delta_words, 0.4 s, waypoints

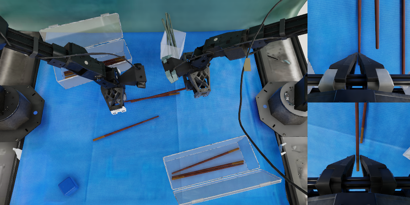R 124 737 398, -17 98 -4, -27 -1 96, 6. L -105 780 368, 22 97 5, 18 1 -98, 0. Camera 798, 1 91 42, 100 -1 0

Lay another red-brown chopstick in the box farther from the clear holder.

R right 52 up 32 near 65 tipnear 4 cw 7 close 6 L left 2 down 4 near 3 cw 1 tipleft 1
